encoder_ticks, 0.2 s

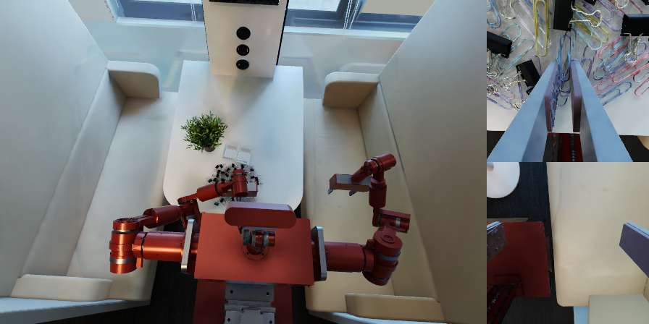R joints 141 -57 -100 -101 50 140 25, 331 -419 90, 4 0 -100, -2 -100 0, 94. L joints -116 -111 160 -93 -20 119 -83, 295 58 14, 0 -1 -100, 6 -100 1, 8. Camera -105 40 1201, 46 0 -89, 5 -100 2
3650,1397,907,893,2612,3643,2330,94,733,786,3864,990,1826,3406,1100,8

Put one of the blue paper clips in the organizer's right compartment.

3650,1397,907,893,2612,3643,2330,94,733,786,3864,990,1826,3406,1100,0
